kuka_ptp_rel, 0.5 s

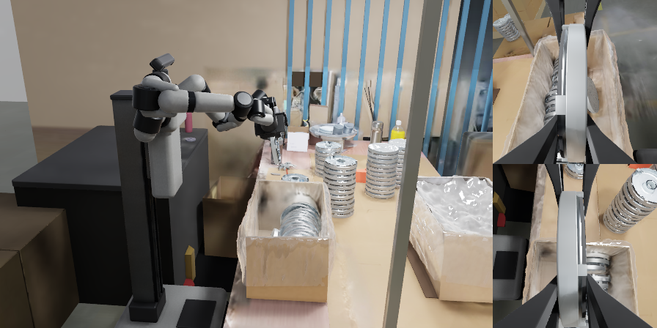R joints -73 79 -60 -112 45 5 -62, 422 -158 430, 13 70 -70, 98 -1 18, 20. L joints -25 34 -20 -136 21 44 -57, 426 -71 411, 7 -90 -42, -98 1 -18, 20. Camera 467 -1694 889, -9 94 -34, 100 9 0

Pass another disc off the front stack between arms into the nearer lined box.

R: GRIP(0.0)
L: PTP_REL {A1 -0.35, A2 -0.02, A3 -0.14, A4 0.18, A5 -0.07, A6 0.18, A7 -0.08}
L: GRIP(44.9)
